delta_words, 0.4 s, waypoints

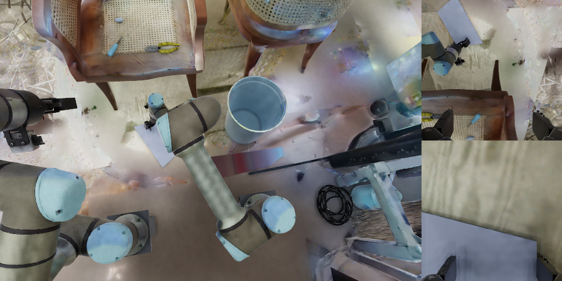R -241 1321 462, -13 99 -8, 85 15 51, 88. L -374 570 250, -9 89 45, -99 -2 -16, 88. Camera 1332, 6 96 27, 100 -7 0

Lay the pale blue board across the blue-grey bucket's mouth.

R left 22 near 12 ccw 5 L right 0
